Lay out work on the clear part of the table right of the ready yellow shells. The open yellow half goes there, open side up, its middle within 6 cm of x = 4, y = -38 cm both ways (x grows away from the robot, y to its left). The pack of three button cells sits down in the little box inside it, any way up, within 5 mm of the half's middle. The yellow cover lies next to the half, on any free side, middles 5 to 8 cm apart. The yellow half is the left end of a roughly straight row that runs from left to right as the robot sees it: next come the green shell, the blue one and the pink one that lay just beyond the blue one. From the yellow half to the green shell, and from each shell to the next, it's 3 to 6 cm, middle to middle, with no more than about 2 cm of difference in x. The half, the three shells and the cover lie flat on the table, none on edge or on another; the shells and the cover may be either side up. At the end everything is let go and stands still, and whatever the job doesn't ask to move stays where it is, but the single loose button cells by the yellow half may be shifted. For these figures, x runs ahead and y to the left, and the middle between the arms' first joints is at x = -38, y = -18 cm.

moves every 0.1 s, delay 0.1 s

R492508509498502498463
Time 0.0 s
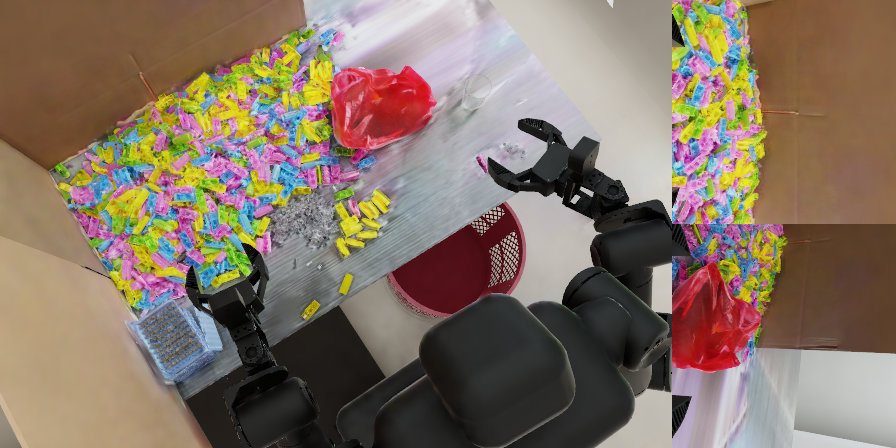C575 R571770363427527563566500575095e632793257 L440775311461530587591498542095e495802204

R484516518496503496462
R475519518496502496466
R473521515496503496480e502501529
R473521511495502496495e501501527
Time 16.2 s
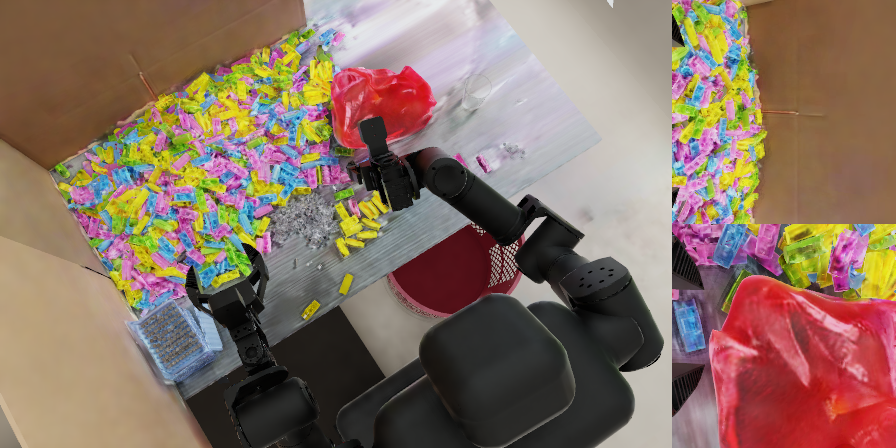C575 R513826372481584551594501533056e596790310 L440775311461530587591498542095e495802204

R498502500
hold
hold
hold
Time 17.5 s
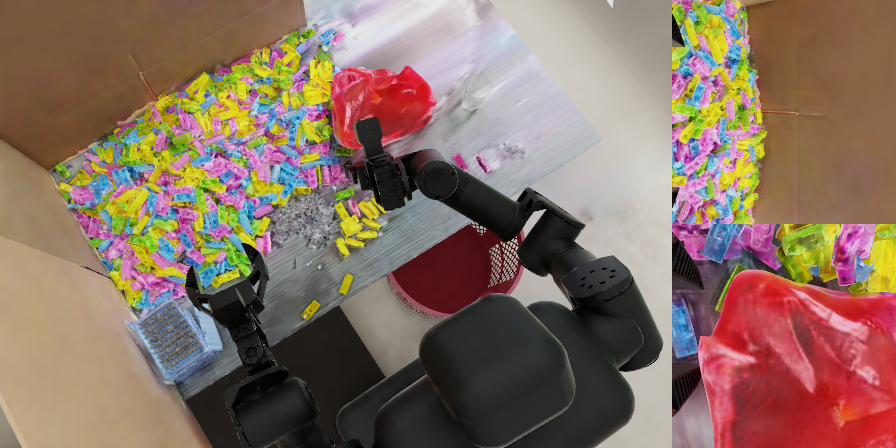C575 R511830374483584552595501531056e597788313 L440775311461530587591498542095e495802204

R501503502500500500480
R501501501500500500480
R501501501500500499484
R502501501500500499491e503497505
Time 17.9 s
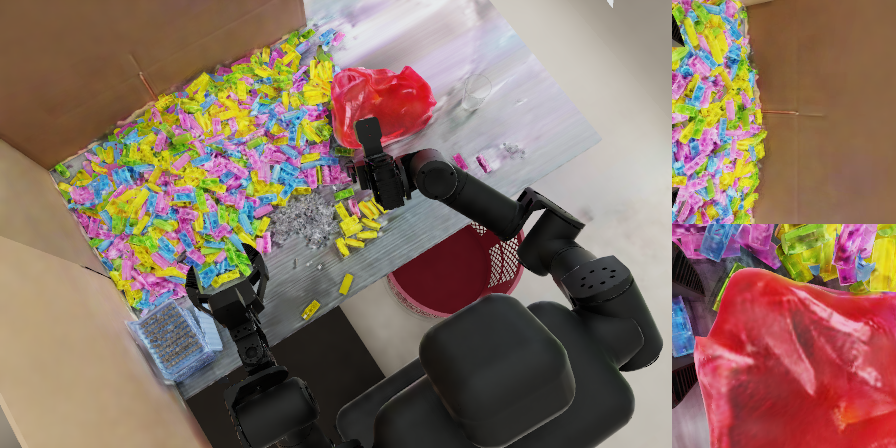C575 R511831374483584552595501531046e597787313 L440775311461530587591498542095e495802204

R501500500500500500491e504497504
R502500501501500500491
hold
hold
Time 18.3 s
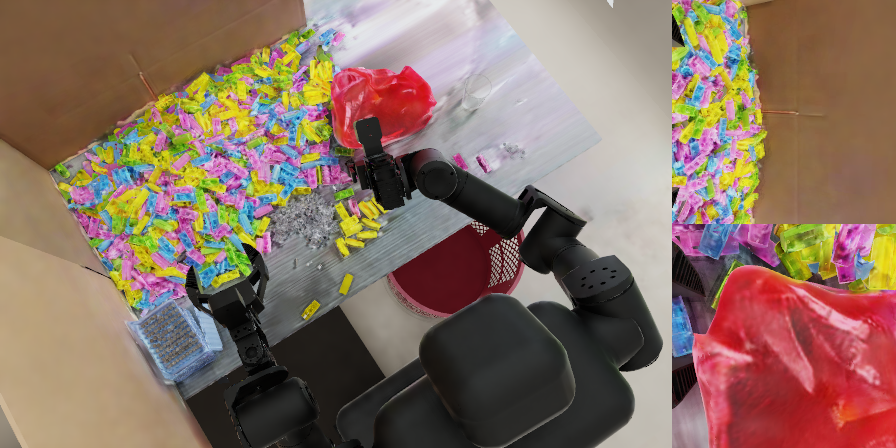C575 R512831374483584552595500531046e598787314 L440775311461530587591498542095e495802204

hold
R501493497
R502486494
R504481492500494500490
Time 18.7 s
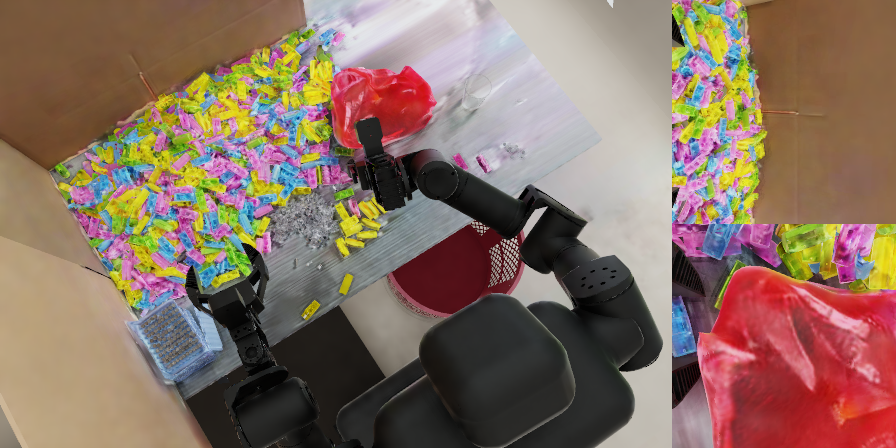C575 R512830373483584552595500531046e599787315 L440775311461530587591498542095e495802204

R508479491500488500490
R515482495501485500490
R518486496501483500490
R522492498501482500490
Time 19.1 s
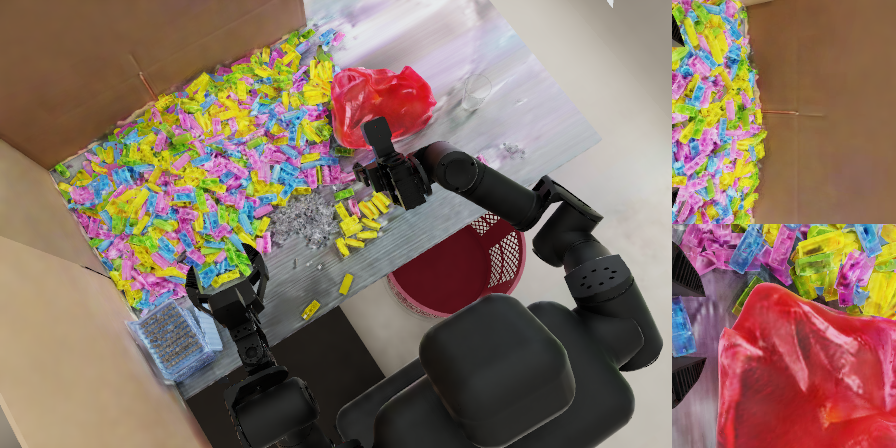C575 R516823370474584547588500548046e606784318 L440775311461530587591498542095e495802204

R523494499501482500490e537480513
R524497499500482499490e536478512
R523498499501482499490
R523497500501482500490
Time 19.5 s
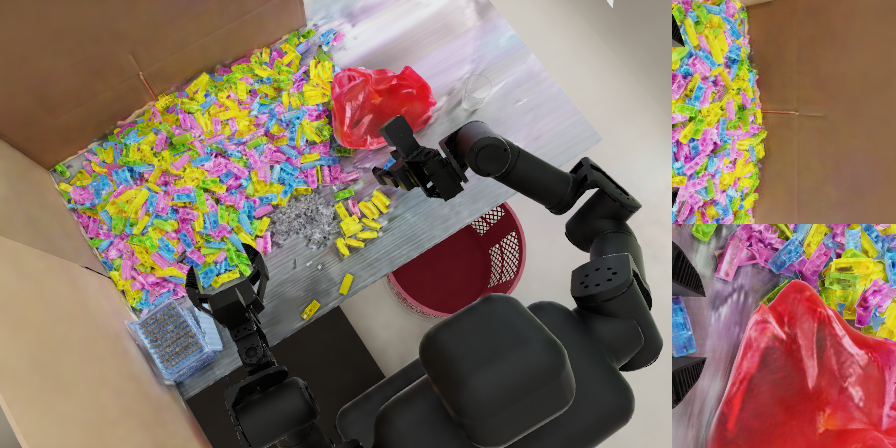C575 R524821368462584538572501569046e620776322 L440775311461530587591498542095e495802204

R524498499501482500490
R525499500501482500490
R524499499500482499490
R524499499501482499490
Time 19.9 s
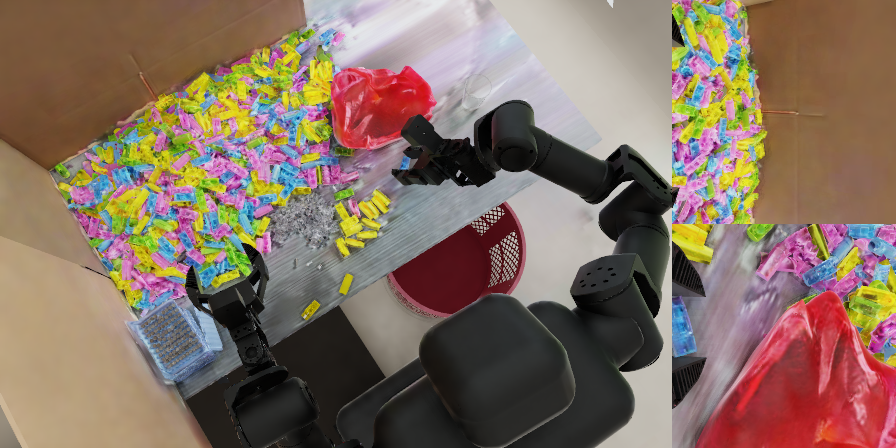C575 R533821368453584527551501586046e633767324 L440775311461530587591498542095e495802204

R523499498501481500490
R523501496500481499490
R524502496500482499490
R523502497501482500490
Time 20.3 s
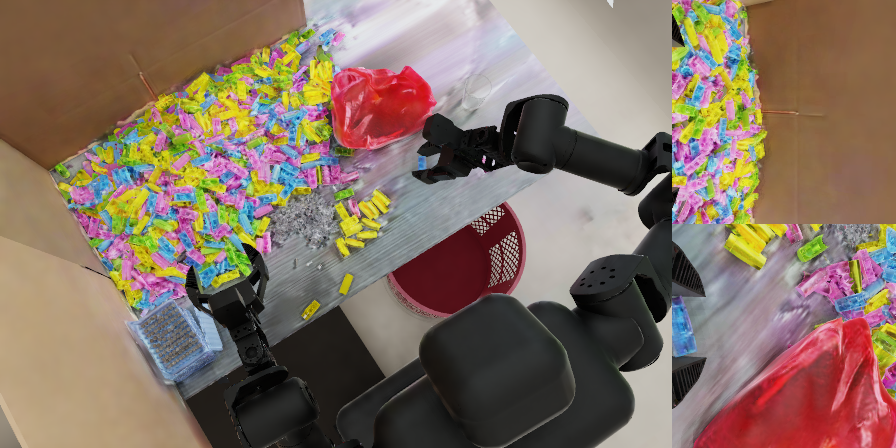C575 R542821367447584513526501597046e644754324 L440775311461530587591498542095e495802204

R524504498501481499490
R524508496500481499490
R523508498500483499490
R516507499499491499490
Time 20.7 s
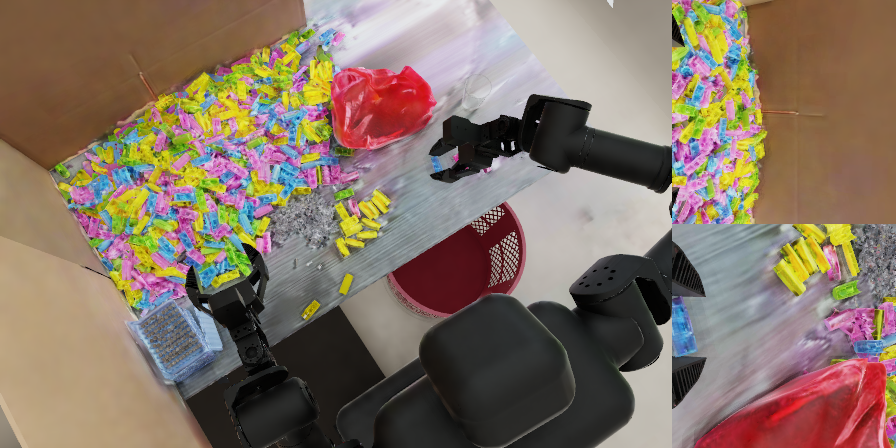C575 R551821366445584499498499600046e651745323 L440775311461530587591498542095e495802204

R508510499499491499490
R505512499500488500490
R504513499500490500490
R502508499500494500490
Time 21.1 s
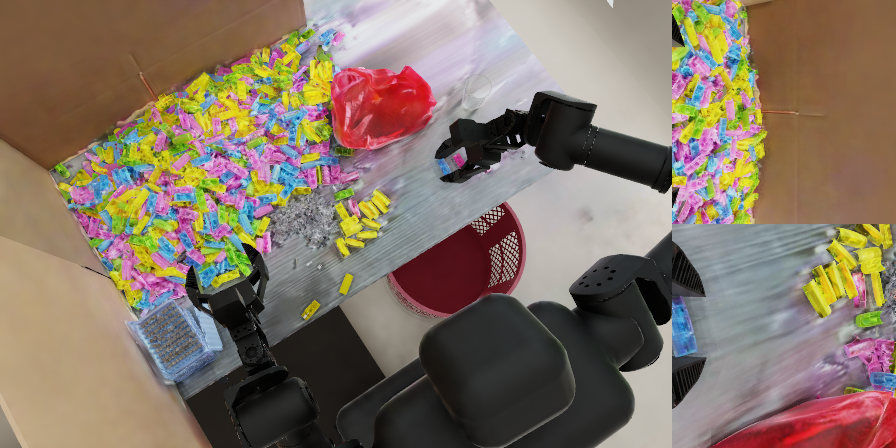C575 R555826366447584491483500599046e651745322 L440775311461530587591498542095e495802204

R499506499
R499506500
R499507499
R499507499
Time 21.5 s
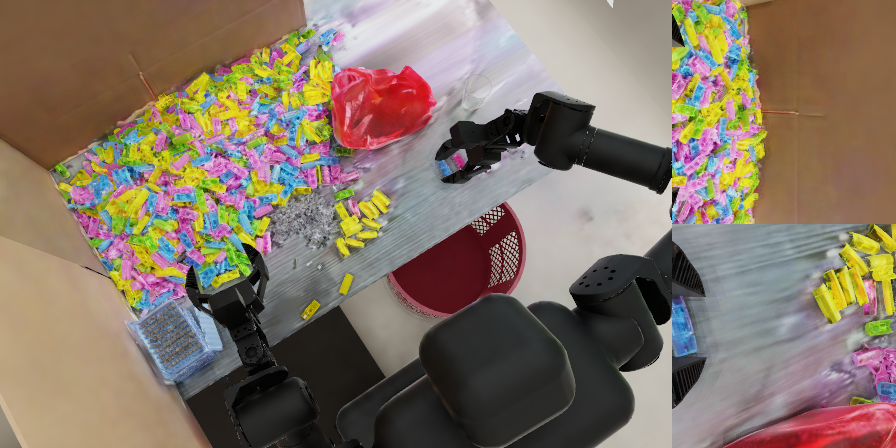C575 R556828366447584489479500598046e651746323 L440775311461530587591498542095e495802204

R499507499
R499507499
R499505498
R499503498500500500514
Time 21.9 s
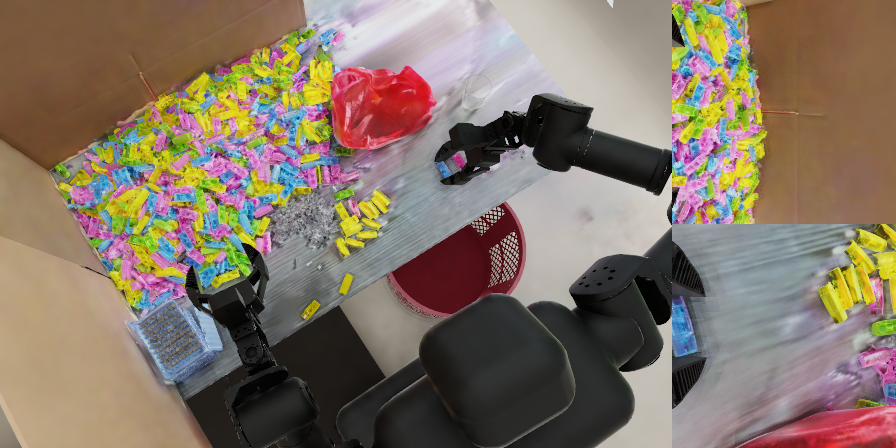C575 R556830366447584489479500598046e650747323 L440775311461530587591498542095e495802204

R499501499500500500512
R499501499500500500509
R498501499
R498501499
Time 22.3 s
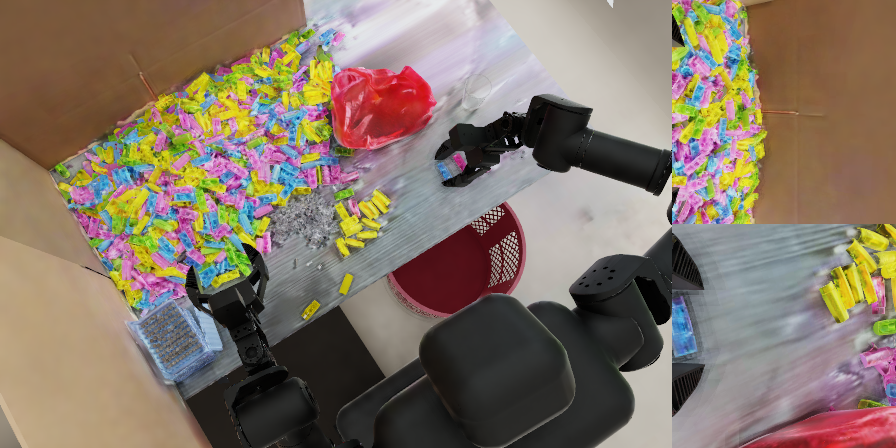C575 R556831366447584489480500598056e650747323 L440775311461530587591498542095e495802204

hold
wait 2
R500492500
R500485500
R497477501500506498500
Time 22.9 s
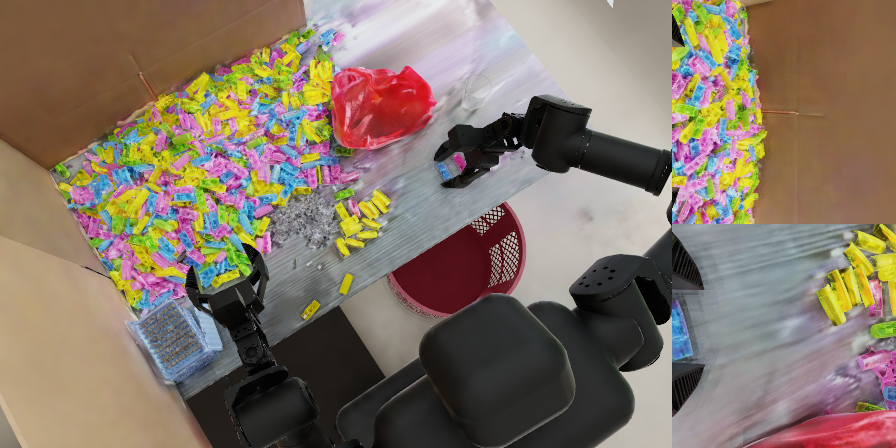C575 R555830365447584489479500598056e650747323 L440775311461530587591498542095e495802204

R494474501501512496500
R484477499502515495500
R478484497501517494500
R472489493500517495500
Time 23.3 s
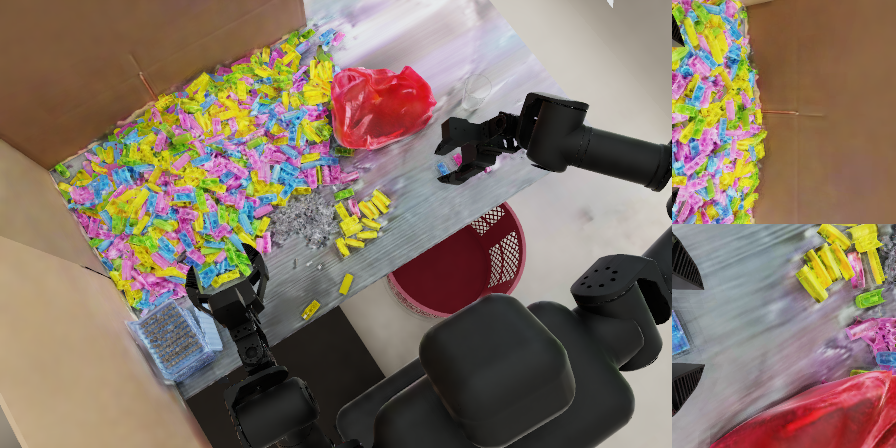C575 R552822366453588499499500600056e648747324 L440775311461530587591498542095e495802204

R472491495500517495500
R471494496499518495500
R471495496499518495500
R472496496498519496500
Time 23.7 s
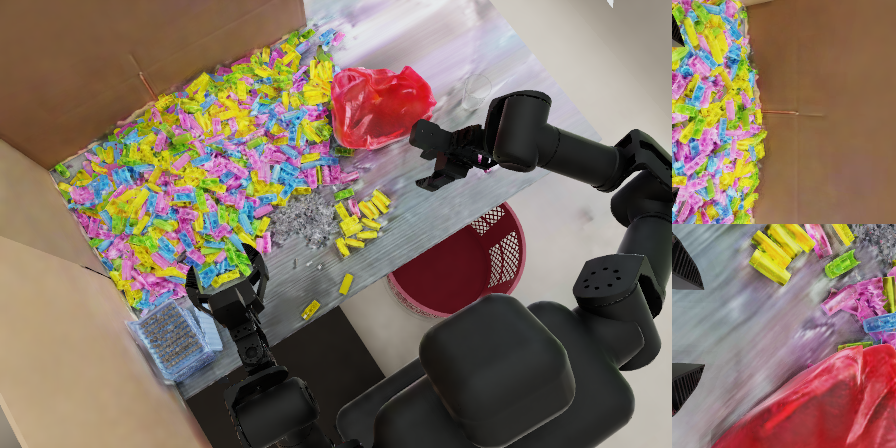C575 R542821363462592510524500597056e632760329 L440775311461530587591498542095e495802204

R475496501498521493500e458498518
R470498496496524492500e459492519
R468497497495527491500e460489519
R470499497494529490500e461488517
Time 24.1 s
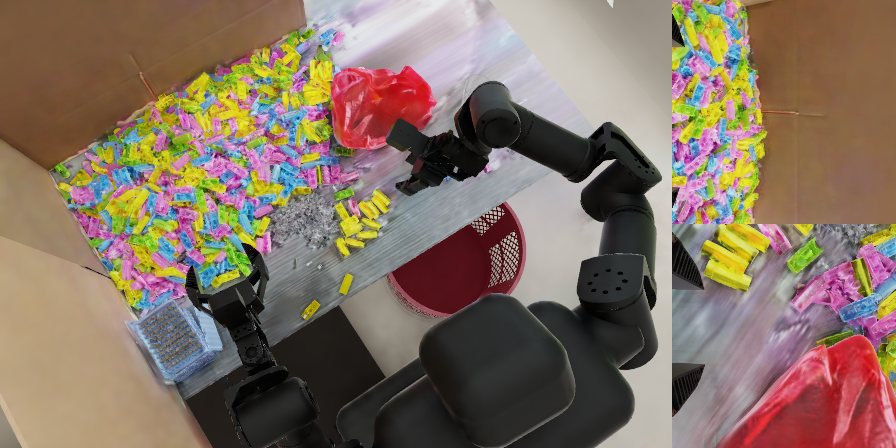C575 R532820361468593515543501590056e620762333 L440775311461530587591498542095e495802204

R473501497493528489500e462490514
R476503496494523491500
R476502496495519494500
R476502495495519495500
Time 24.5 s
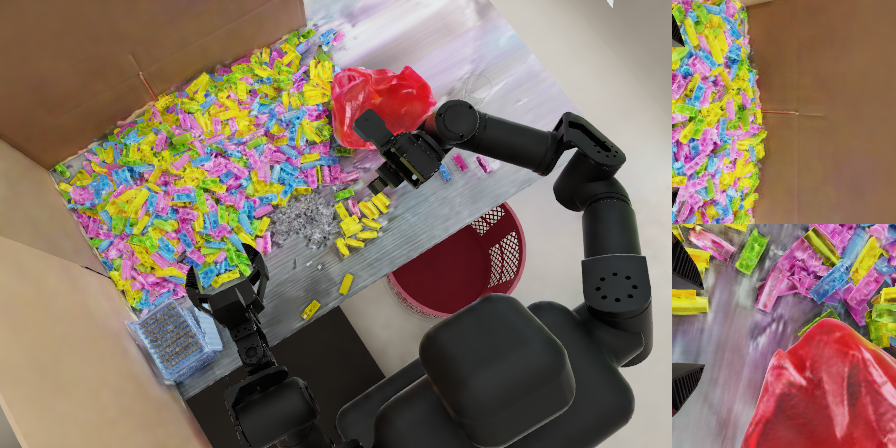C575 R521820359485598515572501569056e606760337 L440775311461530587591498542095e495802204

R475503495495519496500e473492504
R475504494494519497500e475490505
R477504497495519496500
R487504497497511497500
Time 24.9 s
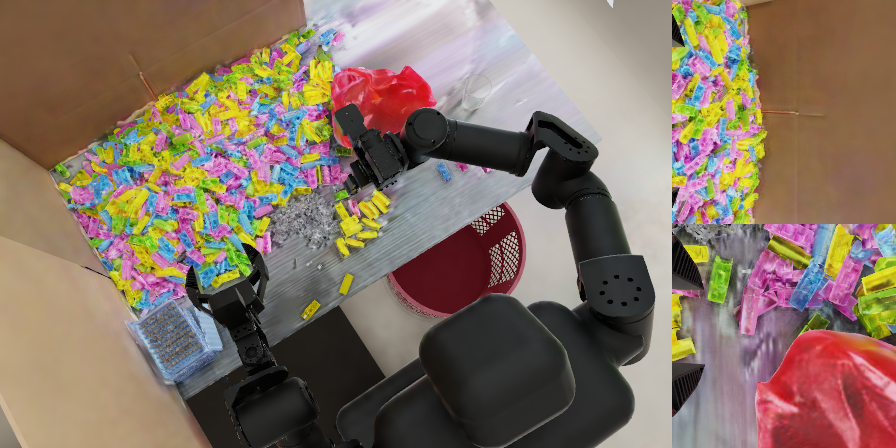C575 R511821357494599511589501546056e596759338 L440775311461530587591498542095e495802204

R488506497496509499500
R488507499496512499500e487490503
R486507497496512499500e485487504
R494503502499506498500
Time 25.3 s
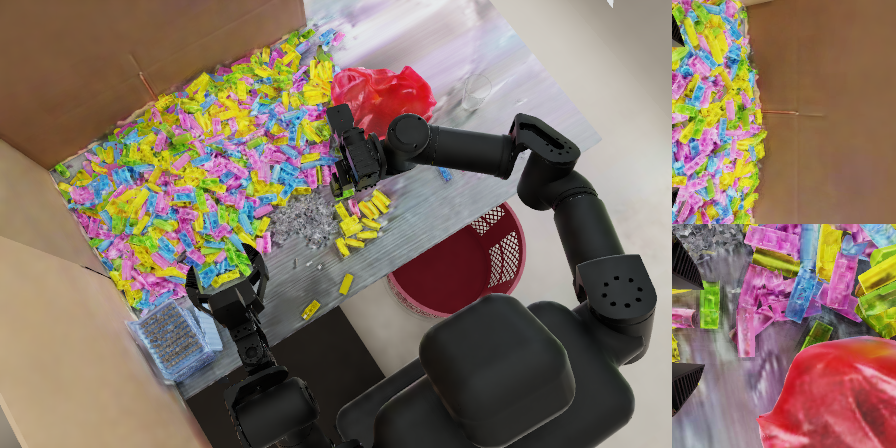C575 R505823355497600505595501531056e589758337 L440775311461530587591498542095e495802204

R495505500498505499500
R495506500498507499500
R495506499498507500500e494490503
R496505499498505500500e496485505
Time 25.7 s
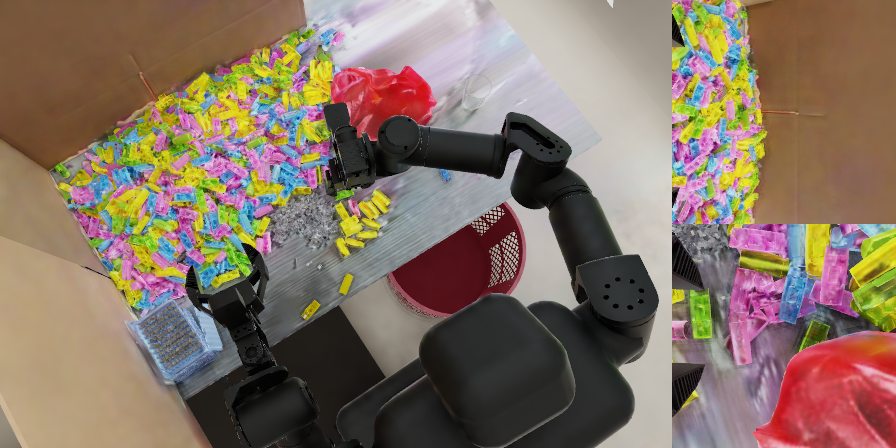C575 R503825354499600502597501523056e586756338 L440775311461530587591498542095e495802204

R499503504500504499500
R498505502499505499500
R496505499498505500500
R497505499498504500500e495491502
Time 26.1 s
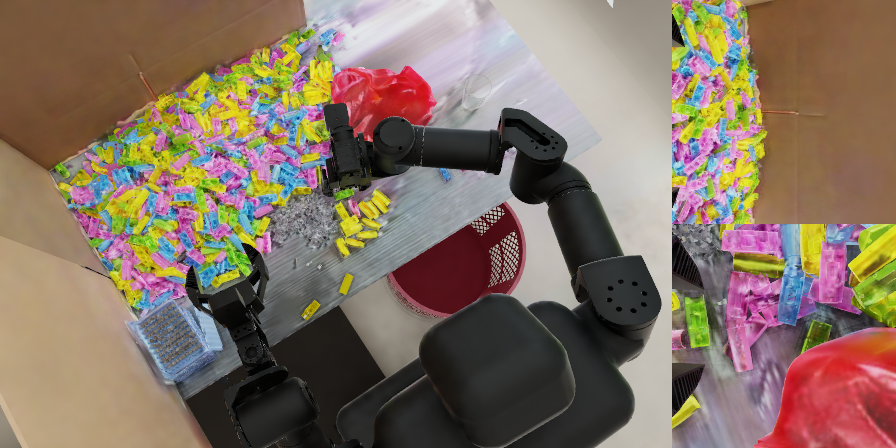C575 R501827354499600501599500517056e584753339 L440775311461530587591498542095e495802204

R498502500e497490503
R501499504
hold
hold
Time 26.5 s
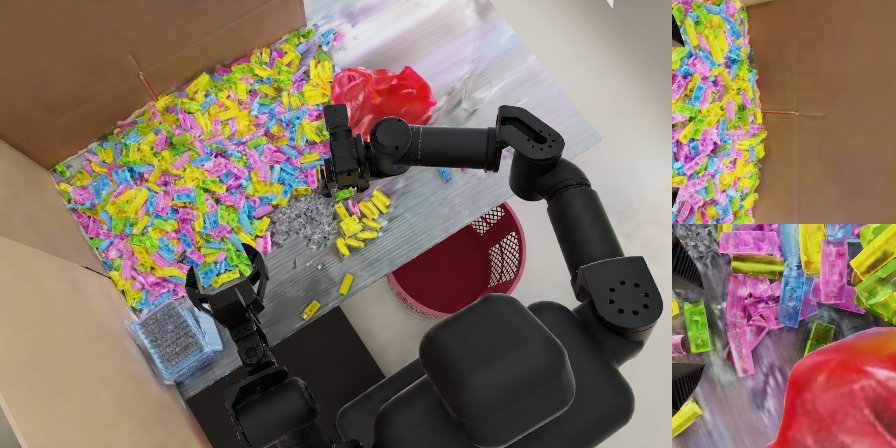C575 R501828354499600500599501515056e583751339 L440775311461530587591498542095e495802204

hold
R500504501
R499507502500501500500
R499506500
R499506499
R499506499e497495501
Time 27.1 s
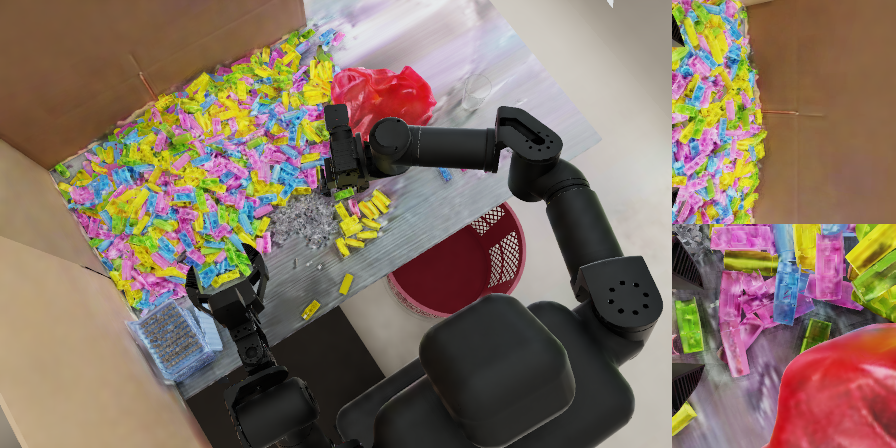C575 R500829355499600500599501513056e582752339 L440775311461530587591498542095e495802204

R500507498e497495501
R500505501
R499505500
R499504499
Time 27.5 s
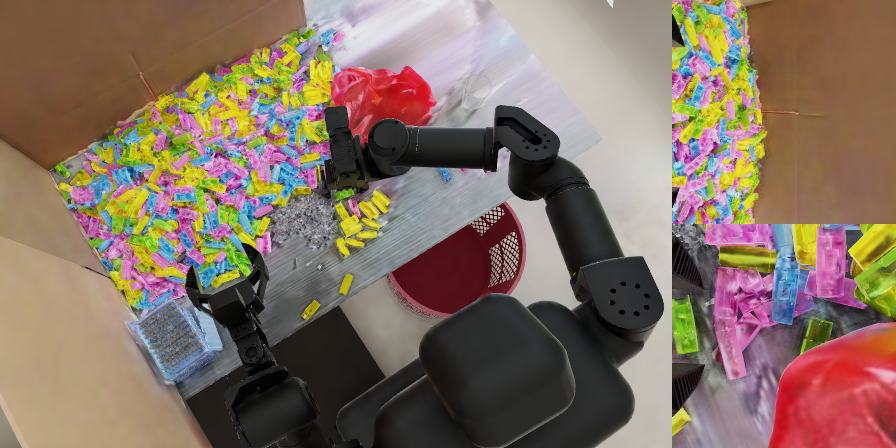C575 R500832355499600500599501513056e582751339 L440775311461530587591498542095e495802204

R500503498500500500480
R500502498500500500480
R500501499500500500484
R500501499500500500491
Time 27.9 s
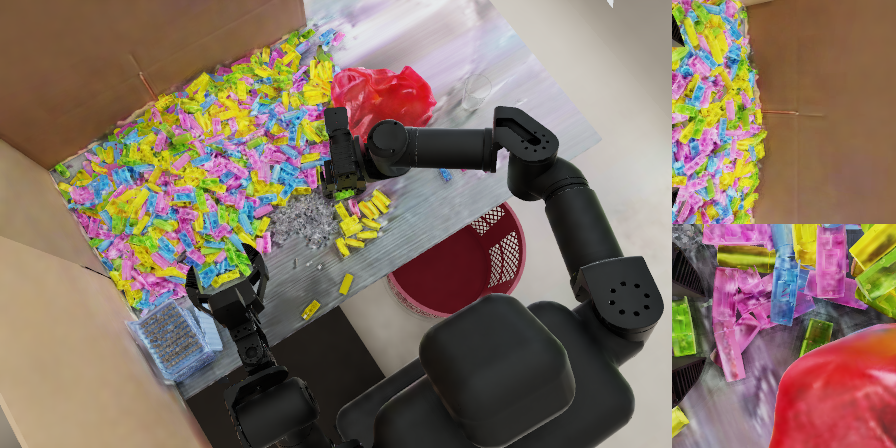C575 R500832355499600500599501513046e581751339 L440775311461530587591498542095e495802204

R500501499500500500491
R500501499500500500491
R500494499
R500487499
R503479502500494500490
R506474504500488500490
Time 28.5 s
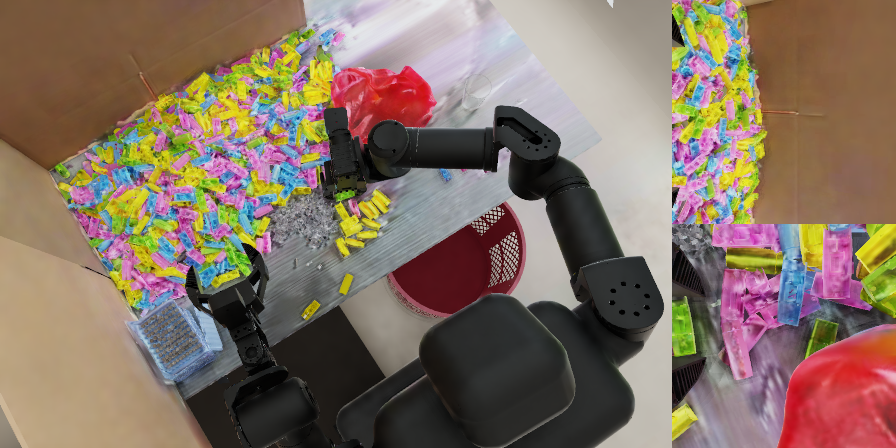C575 R501830354500600499599500515046e582750339 L440775311461530587591498542095e495802204

R513479505501483500490
R518486505501481501490
R522493506500481500490
R522494506500481500490
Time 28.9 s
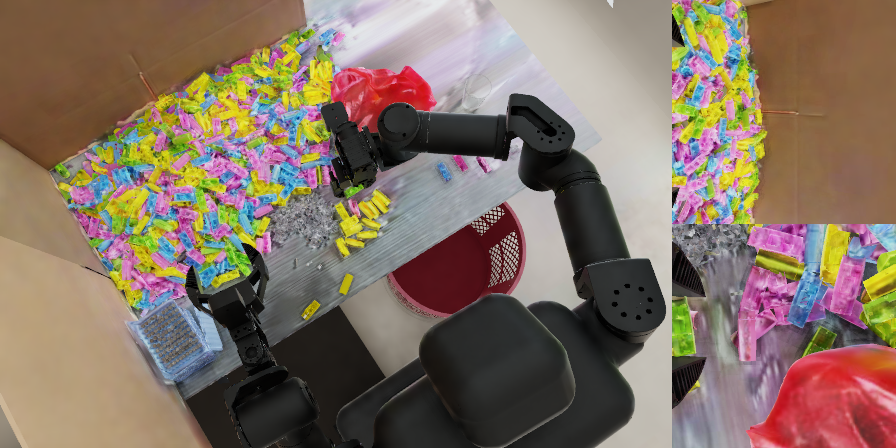C575 R506823354500600499592501539046e586745342 L440775311461530587591498542095e495802204

R521496506501481500490
R522497506501481500490
R523498505500481500490e508486504
R523498506500481500490e508487504
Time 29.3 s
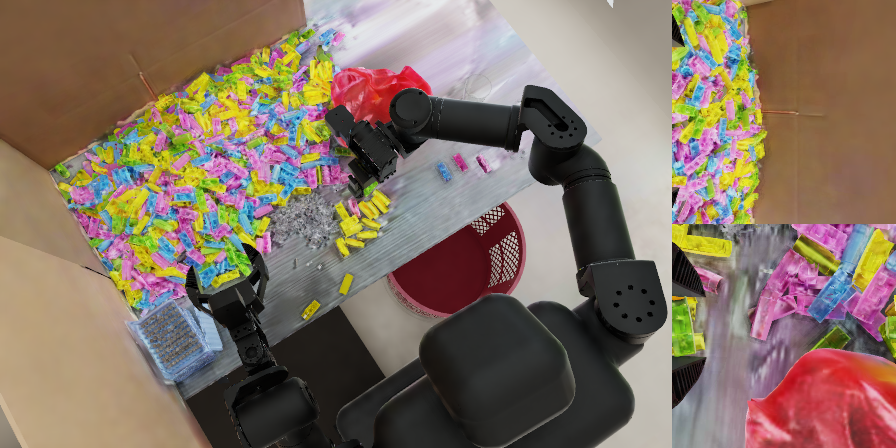C575 R515823355500600499577501564046e590742343 L440775311461530587591498542095e495802204

R523497507501481500490
R522498506501481500490
R521497505501481500490
R520496504500481501490
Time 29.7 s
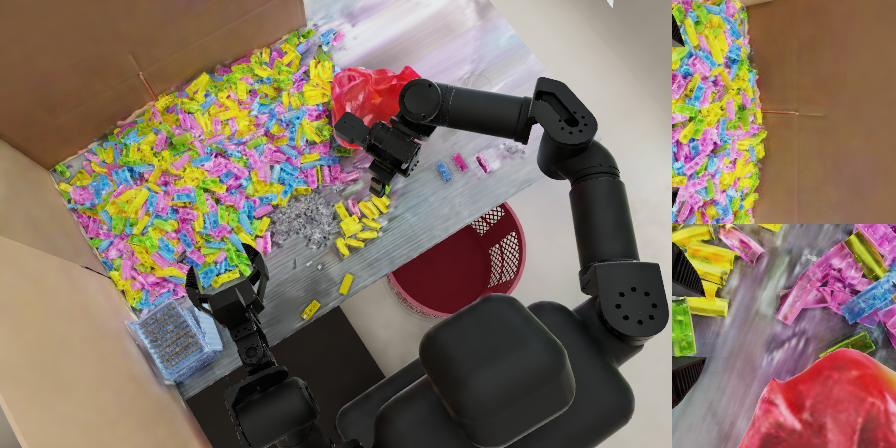C575 R525823357500600500555500583046e593740344 L440775311461530587591498542095e495802204

R521497503500481501490
R521498503500481500490
R520498501499481500490e515492502
R519498501499481501490e520481504
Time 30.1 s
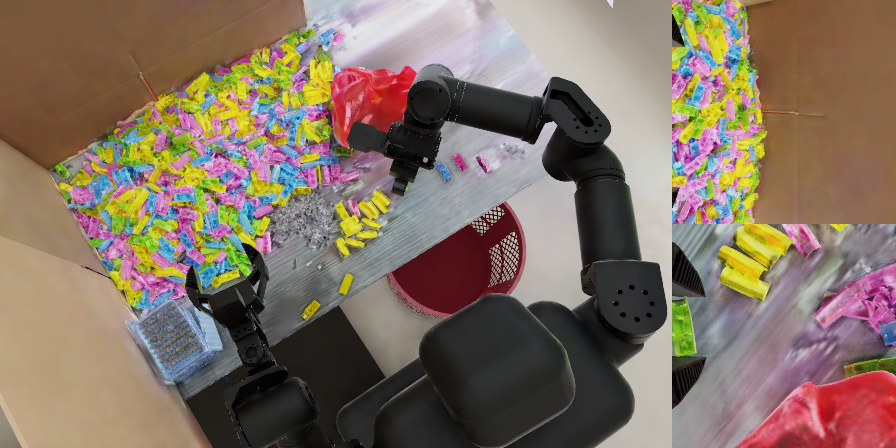C575 R534823358501600499530500595046e597740344 L440775311461530587591498542095e495802204

R522497505501479501490
R522499503501479500490
R522502500501479500490
R521504500501480500490e524472500
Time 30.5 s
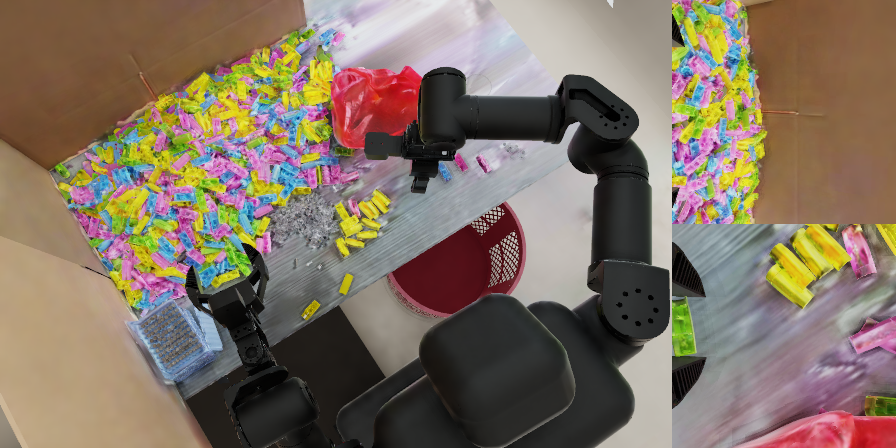C575 R542823360500600499503501600046e606734345 L440775311461530587591498542095e495802204

R515503500500488499490e513477500
R510506502501489499490
R504509503501488500490
R507511500500489500490
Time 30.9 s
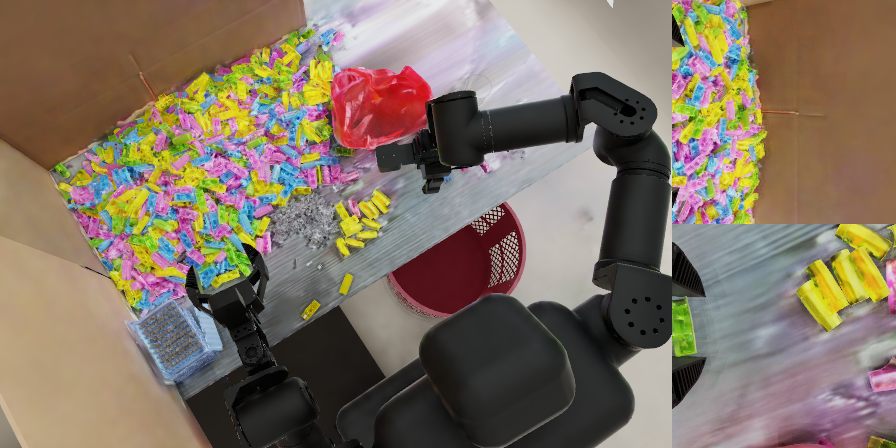C575 R546826360500600500482500598046e611727345 L440775311461530587591498542095e495802204

R504506501500493500490
R503505500
R499505501
R499506501
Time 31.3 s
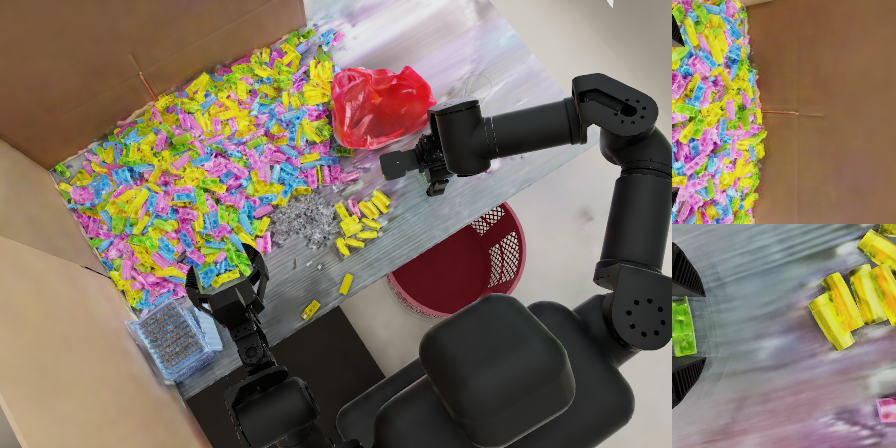C575 R548829360500600499474501597046e612727345 L440775311461530587591498542095e495802204

R499506501
R499505501
R499505501
R499504501
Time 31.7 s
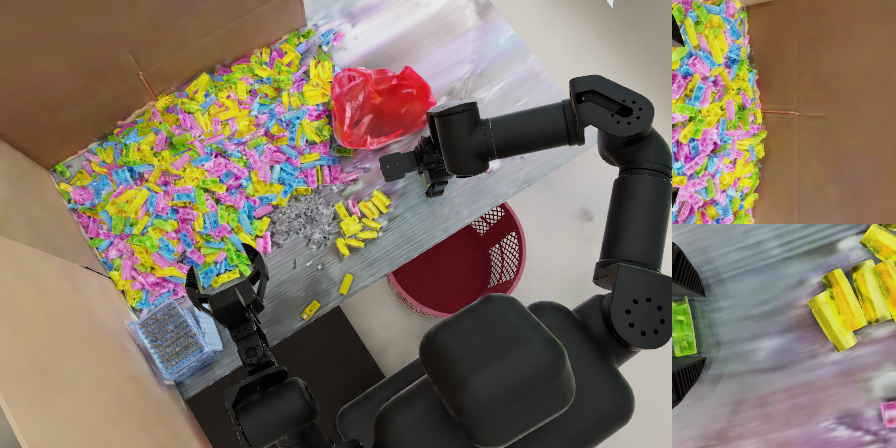C575 R548831360500600499474501597046e612728345 L440775311461530587591498542095e495802204

R499502501501500500514
R498500501501500500512
R499499500500500500510
hold
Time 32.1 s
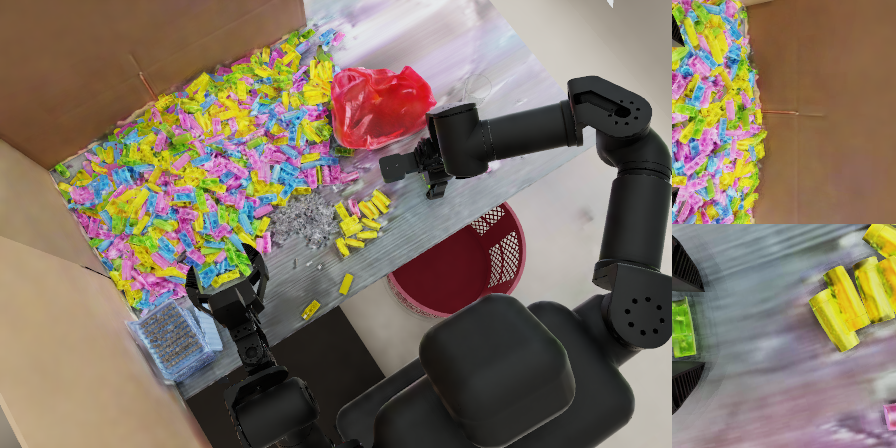C575 R548833360501600500474500597055e612728345 L440775311461530587591498542095e495802204

hold
R499499501
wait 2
R499493501
R499486501
R493476493500504500500
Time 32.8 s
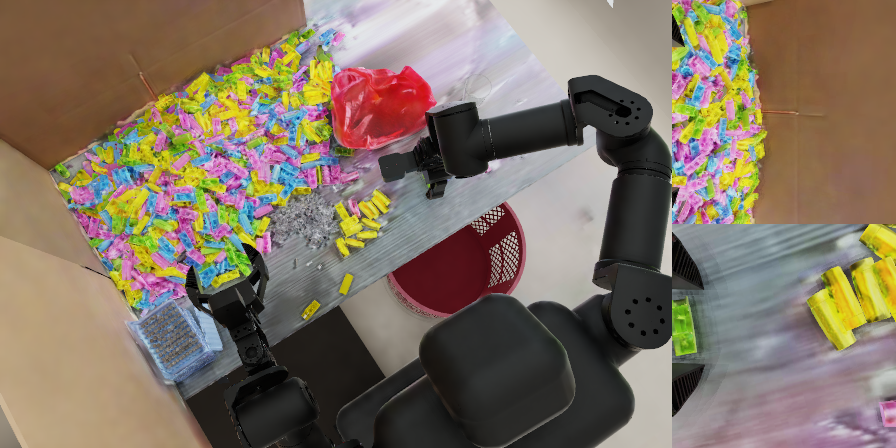C575 R548831360500600500474500596057e611728345 L440775311461530587591498542095e495802204

R488469485500508500500
R477478478500509501500
R474491474500509501500
R475498471499509500500
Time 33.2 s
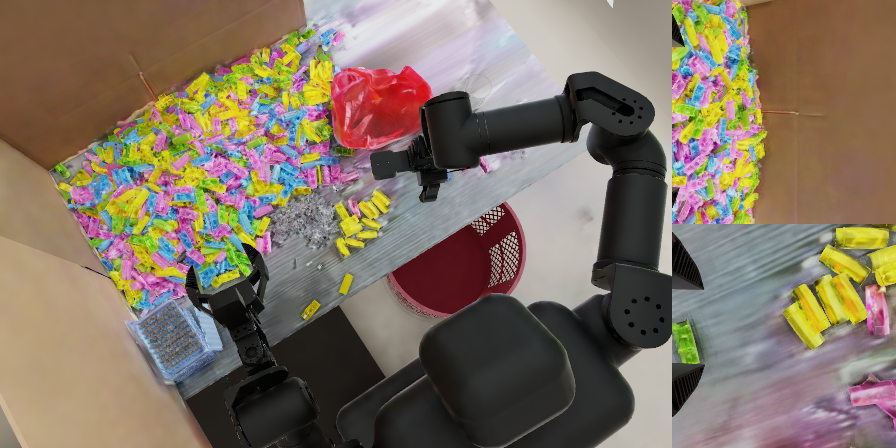C575 R542821354500600501485499599057e607728345 L440775311461530587591498542095e495802204

R475499471499509500500e473511500
R474501472499509501500e474499500
R476501477500510500500
R478501476500510499500
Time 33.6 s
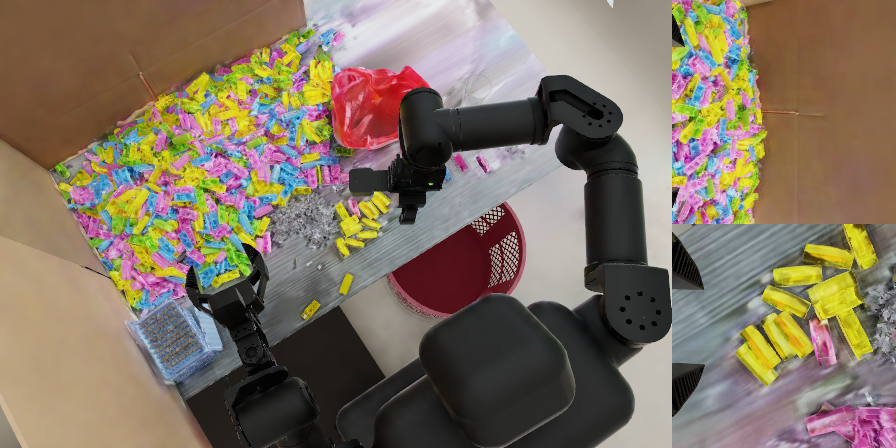C575 R532821342499600499499501600057e597732345 L440775311461530587591498542095e495802204

R478501475500510499500
R478501475500509499500e477488498
R478502474501509499500e478490497
R478501475501509499500
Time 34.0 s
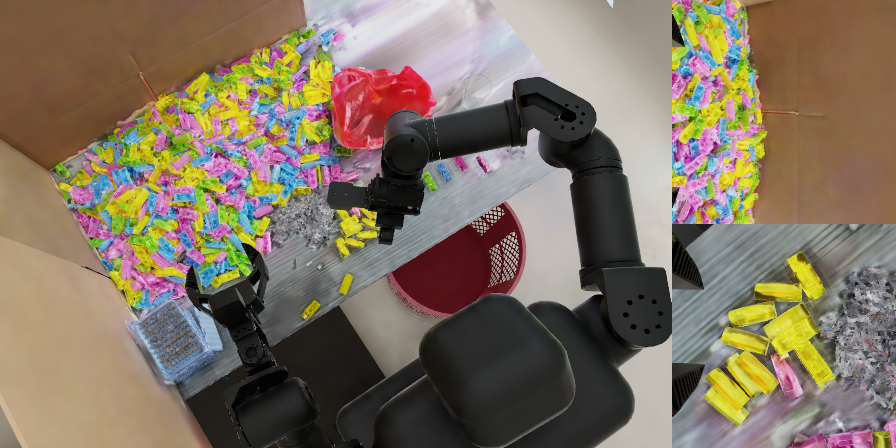C575 R521821331499600499514501599057e588729345 L440775311461530587591498542095e495802204

R479502473500509499500
R478502473500509500500
R478502472500509500500
R478501471500508499500
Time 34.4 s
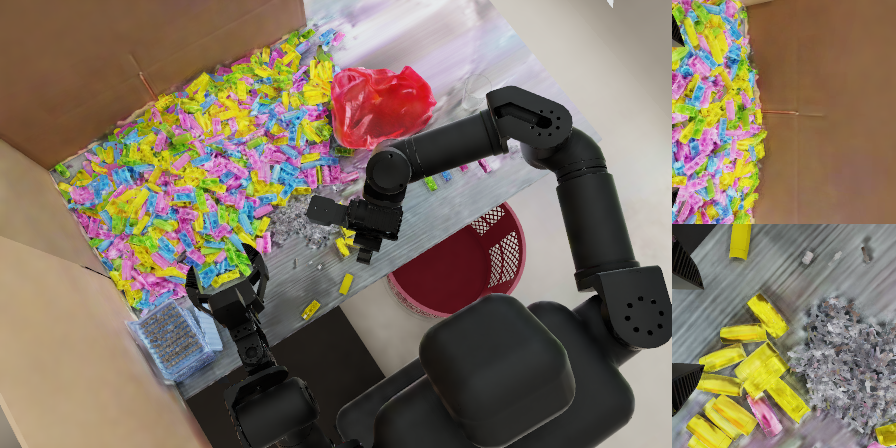C575 R512821321499600500528500596057e579728343 L440775311461530587591498542095e495802204

R478502471500508499500
R477502471500509500500
R478502471499509500500e483517492
R478502470499509500500e482520490
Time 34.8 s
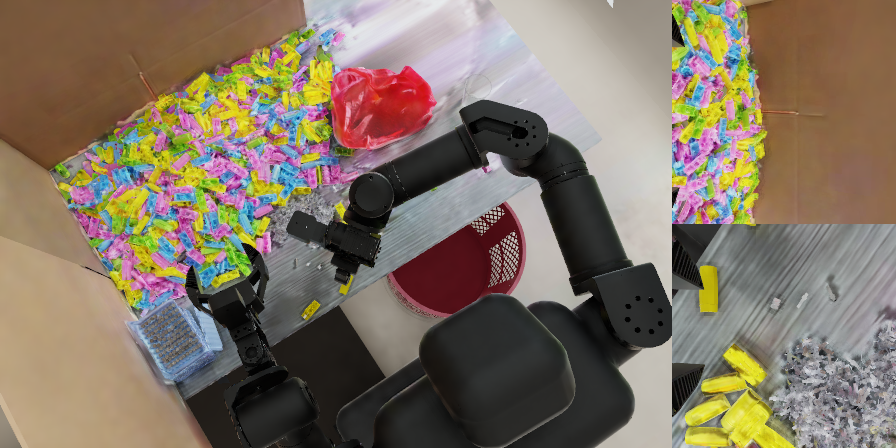C575 R502821310500600501541500591057e571730340 L440775311461530587591498542095e495802204

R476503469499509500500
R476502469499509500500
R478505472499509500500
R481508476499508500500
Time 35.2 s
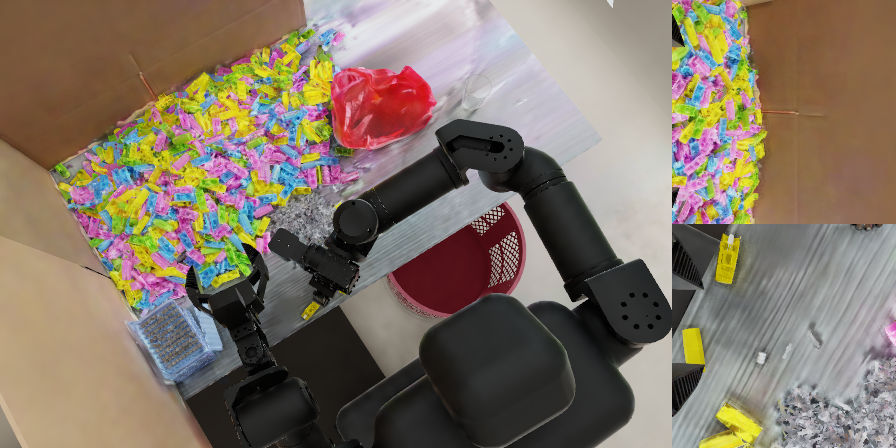C575 R491822297499600500554500584057e562737335 L440775311461530587591498542095e495802204

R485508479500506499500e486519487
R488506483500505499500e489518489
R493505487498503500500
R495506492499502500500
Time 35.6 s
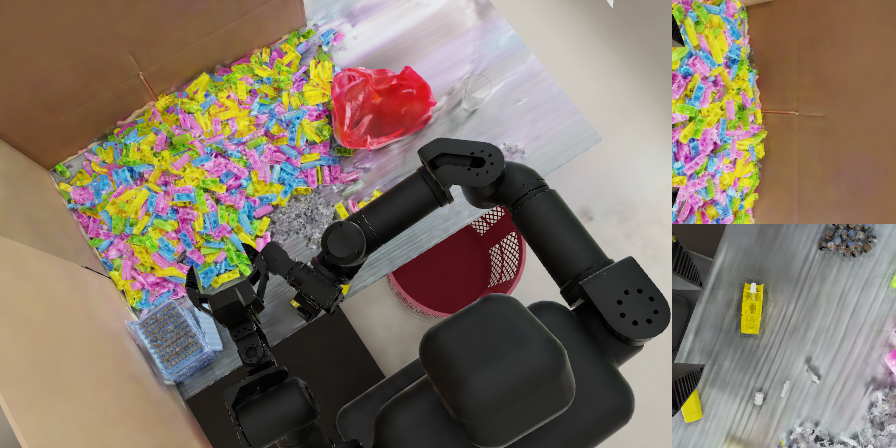C575 R487824291500600500560500580057e558742331 L440775311461530587591498542095e495802204

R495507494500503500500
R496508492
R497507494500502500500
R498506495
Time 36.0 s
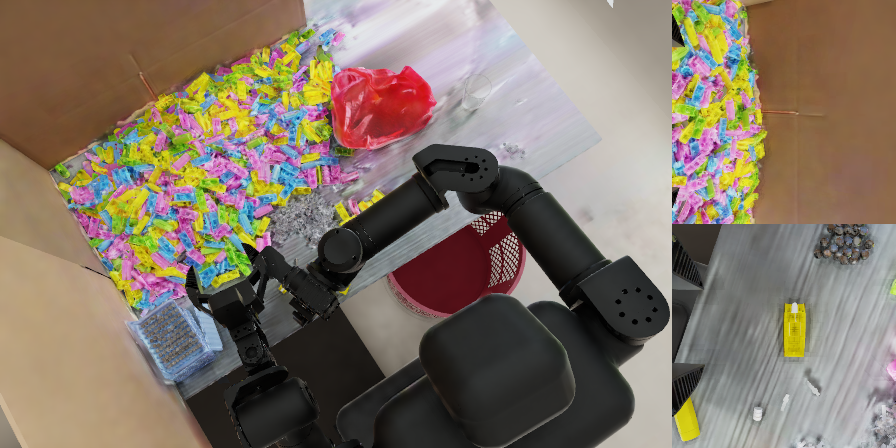C575 R484826289500600500563500578057e556744329 L440775311461530587591498542095e495802204

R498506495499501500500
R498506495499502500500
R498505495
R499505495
